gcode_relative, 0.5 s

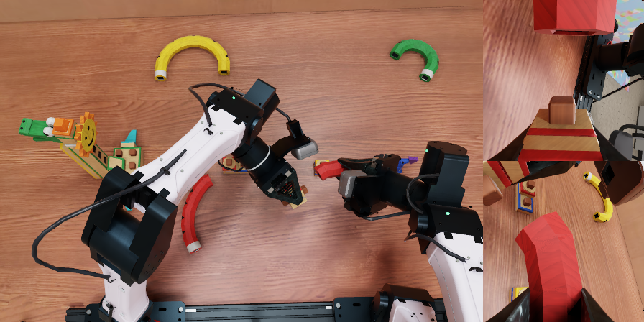R 263 -164 173, 54 68 -50, 75 -13 65, 29. L 218 -69 157, -49 -63 -60, -63 -23 74, 31. Camera 19 24 908, 34 1 -94, -2 -100 -1

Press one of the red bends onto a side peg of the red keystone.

T1 G91 G1 X-2.5 Y4.0 Z-4.9 A0.2 B0.9 C0.0 S0.0
T2 G91 G1 X0.2 Y-0.3 Z0.9 A-0.1 B-0.1 C0.0 S0.0
